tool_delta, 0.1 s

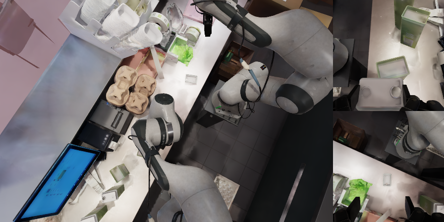R 175 717 490, 19 97 -13, -7 -12 -99, 74. L -73 957 6, -19 86 -46, -87 7 49, 70. Camera 1210, 0 98 18, 100 0 0

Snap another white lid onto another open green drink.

R500500500500500500501 L515506517504505486460
